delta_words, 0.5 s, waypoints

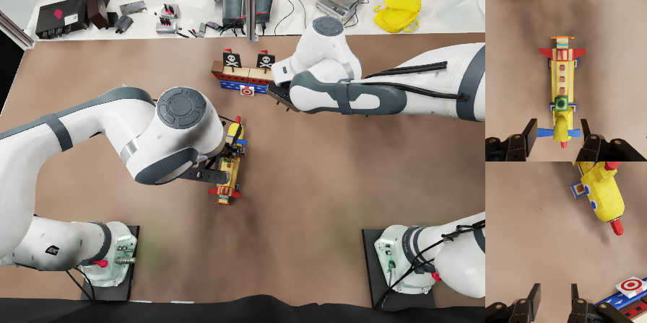R 120 753 467, -16 99 5, -82 -15 56, 38. L -96 642 235, 1 99 15, -99 -1 16, 54. Camera 946, -4 95 32, 100 4 0

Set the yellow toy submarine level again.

R right 159 up 72 near 65 tipnear 5 cw 24 tipright 7 open 1 L right 24 down 35 away 130 tipnear 21 cw 1 tipleft 3 open 1
